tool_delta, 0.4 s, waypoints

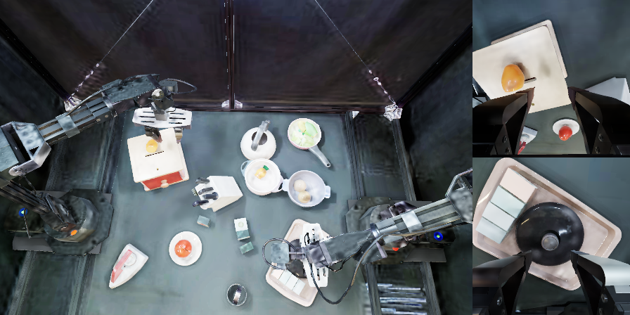R 201 853 47, -1 100 1, 0 -1 100, 47. L -196 754 365, -2 100 -9, 100 2 -3, 41. Camera 922, 0 93 38, 100 0 0

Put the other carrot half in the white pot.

R500500500500500500499 L502453488496494490505
